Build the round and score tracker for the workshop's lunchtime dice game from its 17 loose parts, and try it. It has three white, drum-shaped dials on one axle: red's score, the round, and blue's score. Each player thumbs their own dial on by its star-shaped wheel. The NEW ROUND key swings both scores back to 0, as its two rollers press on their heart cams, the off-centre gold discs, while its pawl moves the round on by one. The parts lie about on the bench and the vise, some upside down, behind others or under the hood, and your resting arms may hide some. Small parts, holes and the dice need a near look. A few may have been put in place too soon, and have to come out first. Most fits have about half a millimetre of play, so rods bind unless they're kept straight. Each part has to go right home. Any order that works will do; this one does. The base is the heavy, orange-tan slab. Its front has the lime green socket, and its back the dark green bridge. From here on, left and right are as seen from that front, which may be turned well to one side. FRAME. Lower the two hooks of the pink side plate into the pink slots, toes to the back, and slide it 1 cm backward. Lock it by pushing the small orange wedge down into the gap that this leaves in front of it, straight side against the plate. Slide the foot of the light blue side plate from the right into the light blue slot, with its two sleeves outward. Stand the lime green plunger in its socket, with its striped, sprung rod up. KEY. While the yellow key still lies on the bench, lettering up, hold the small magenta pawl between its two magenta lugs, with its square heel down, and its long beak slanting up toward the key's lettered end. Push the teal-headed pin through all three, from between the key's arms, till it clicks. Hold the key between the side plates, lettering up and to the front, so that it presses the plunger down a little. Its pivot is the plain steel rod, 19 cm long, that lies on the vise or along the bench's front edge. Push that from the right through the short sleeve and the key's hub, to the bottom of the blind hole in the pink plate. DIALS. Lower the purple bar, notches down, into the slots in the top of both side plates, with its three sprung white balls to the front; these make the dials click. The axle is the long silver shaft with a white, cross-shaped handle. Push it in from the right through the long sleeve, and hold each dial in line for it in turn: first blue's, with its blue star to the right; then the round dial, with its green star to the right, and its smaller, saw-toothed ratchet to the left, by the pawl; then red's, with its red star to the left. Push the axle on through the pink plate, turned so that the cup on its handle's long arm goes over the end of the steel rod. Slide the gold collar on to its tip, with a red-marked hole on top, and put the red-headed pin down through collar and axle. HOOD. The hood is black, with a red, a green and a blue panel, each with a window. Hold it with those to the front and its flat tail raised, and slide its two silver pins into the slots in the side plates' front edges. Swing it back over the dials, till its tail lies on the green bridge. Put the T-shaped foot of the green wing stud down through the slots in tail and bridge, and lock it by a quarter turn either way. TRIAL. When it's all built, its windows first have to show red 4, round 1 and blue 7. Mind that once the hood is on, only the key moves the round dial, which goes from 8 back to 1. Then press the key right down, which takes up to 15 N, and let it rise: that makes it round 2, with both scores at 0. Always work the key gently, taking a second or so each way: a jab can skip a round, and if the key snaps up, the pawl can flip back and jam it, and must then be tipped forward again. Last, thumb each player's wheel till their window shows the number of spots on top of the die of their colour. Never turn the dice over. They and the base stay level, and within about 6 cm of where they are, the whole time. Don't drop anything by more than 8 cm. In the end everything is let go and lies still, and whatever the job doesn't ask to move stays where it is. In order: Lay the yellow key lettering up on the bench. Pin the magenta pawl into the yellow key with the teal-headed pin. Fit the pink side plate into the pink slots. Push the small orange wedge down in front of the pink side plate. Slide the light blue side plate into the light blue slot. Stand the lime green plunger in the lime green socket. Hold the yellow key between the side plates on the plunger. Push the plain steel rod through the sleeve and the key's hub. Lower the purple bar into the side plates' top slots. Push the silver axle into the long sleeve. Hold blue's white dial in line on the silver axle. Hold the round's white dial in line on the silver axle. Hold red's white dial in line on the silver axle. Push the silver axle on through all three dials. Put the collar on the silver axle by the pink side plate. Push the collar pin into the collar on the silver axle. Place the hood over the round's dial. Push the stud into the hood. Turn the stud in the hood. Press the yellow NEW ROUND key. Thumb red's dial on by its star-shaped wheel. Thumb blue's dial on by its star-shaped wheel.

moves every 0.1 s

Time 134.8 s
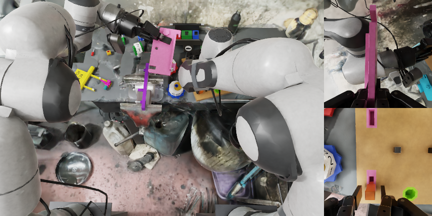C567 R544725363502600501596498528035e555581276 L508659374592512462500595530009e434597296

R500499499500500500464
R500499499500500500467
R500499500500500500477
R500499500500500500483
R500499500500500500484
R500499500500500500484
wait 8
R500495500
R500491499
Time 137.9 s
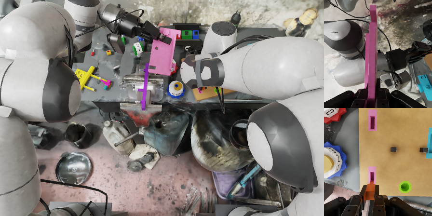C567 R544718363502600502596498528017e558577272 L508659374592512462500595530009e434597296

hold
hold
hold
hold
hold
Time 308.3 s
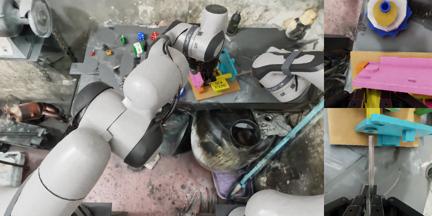C567 R605720386485586549476449583010e609587276 L548723370506598483474518595021e476623289

R499500499 L500502490
R498500499 L500502490
R496500499 L500502490
R496500499 L500502490
R495500499 L500502490
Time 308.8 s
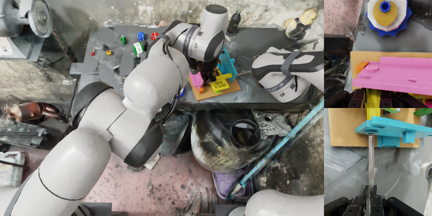C567 R604720385485586548477449583010e609587276 L548723370506598483474518595021e476623289

R495500499 L500502490
R493500499 L500502490
R492500499 L500502490
R492500499 L500502490
R490500499 L500502490
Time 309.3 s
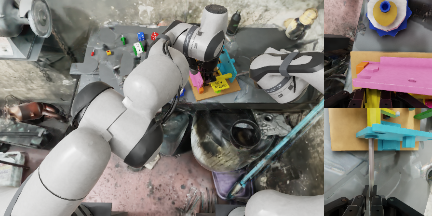C567 R602720385485586548477449583010e608587276 L548723370506598483474518595021e476623289

R489500498 L500502490
R491500499 L500502490
R491499498 L500502490
R490500498 L500502490
R489501498 L500502490
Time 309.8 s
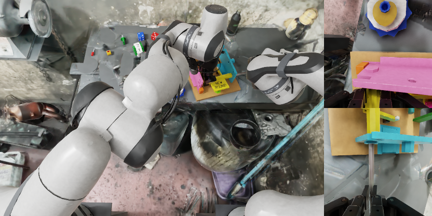C567 R600720384485586549477449583010e607586276 L548723370506598483474518595021e476623289

R486501497 L500502490
R483501497 L500502490
R482502497 L501502490
R479502496 L501502490
R476502495498498501490 L501502490
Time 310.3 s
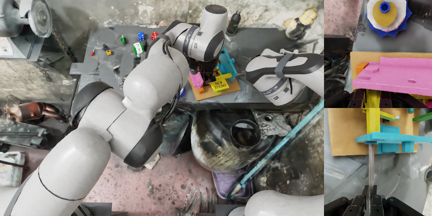C567 R600719384487586550477448582010e607586276 L547723370506598483474518595021e476622289

R475503495498498501490 L501502490
R500500500500500500490 L501502490
L501502490
L501502490
L501502490
R496500499496500499490 L501502490
R493500498492500498490 L501502490
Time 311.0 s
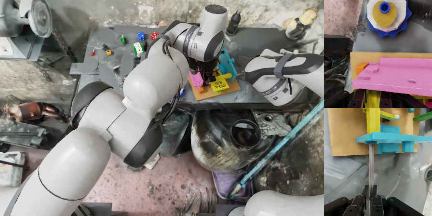C567 R600720384488586550478449583010e605585276 L547723370506598483474518595021e476622289

R490499498490499497490 L501502490
R488498498490499498490 L501502490
R488499498487499498490 L501502490
R489501498483498497490 L502502490
R489502499491498500490 L502501490
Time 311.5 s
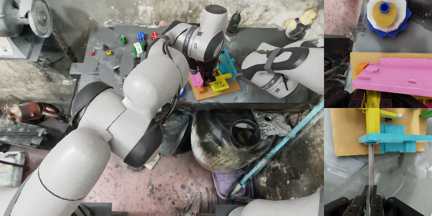C567 R600719383492592539477460589010e594582278 L547723370506598483475518595021e476622289

R489502499502497502490 L502501490
R489503498510498505490 L502501491
R490505498515497506490 L502501491
R490506499517497506490 L502501491
R490508501518496506490 L502501491
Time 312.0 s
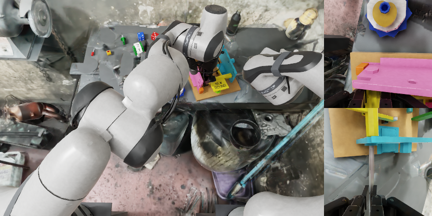C567 R600717382489585551480448583010e604584275 L547723370506598483475518595021e476622289

R490509503519496506491 L502501491
R490509504520496506491 L502501491
R490509505509496504491 L502501491
R490509505498497501491e496504508 L502501491
R489506507489496497491e458482515 L502501491
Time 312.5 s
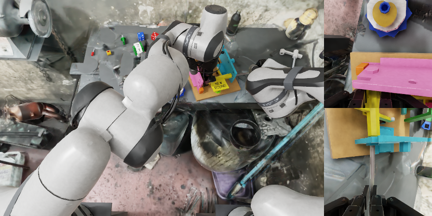C567 R600719382486577562482437575010e620592272 L547723370506598483475518595021e476622289

R489503506484496495491 L502501491
R489501503486496496491 L502501491
R490498500490497497491 L502501491
R492500498494498499491 L502501491
R496503499496499500491 L501501491
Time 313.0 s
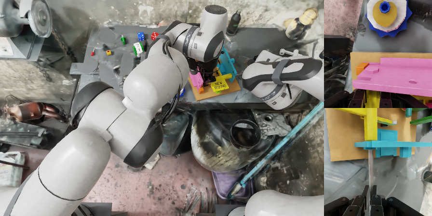C567 R598719383488584552478446581009e607585276 L547723370506598483475518595021e476622289

R498503499497499500491 L501501491
R498503499497499500491 L501501491
R498503500 L501501491
R498503500 L501501491
R498503500 L501501491
